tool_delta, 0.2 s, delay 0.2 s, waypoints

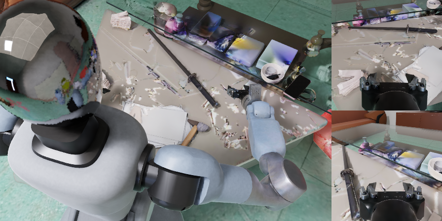R 330 1058 808, -8 53 84, 100 4 7, 74. L -275 993 765, 53 74 41, 62 0 -79, 80. Camera 1163, 0 84 54, 100 0 0

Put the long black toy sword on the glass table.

R505447524520503486491 L500500500500500500501
